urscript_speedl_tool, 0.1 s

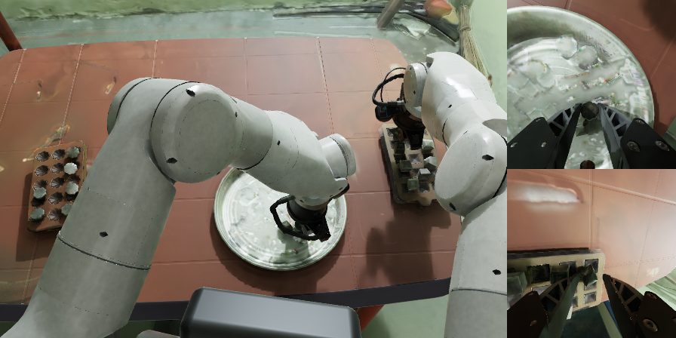R 346 797 592, 7 95 30, -5 -30 95, 39. L 100 839 371, 0 100 0, 42 0 -91, 26. Camera 856, 0 85 52, 100 0 0

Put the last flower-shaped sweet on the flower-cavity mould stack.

speedl(in_tool([-0.004, 0.009, -0.054, 0.00, 0.00, 0.00]), a=5) # right
rq_move(131) # right
speedl(in_tool([-0.003, 0.005, -0.065, 0.00, 0.00, 0.00]), a=5) # left
rq_move(255) # left
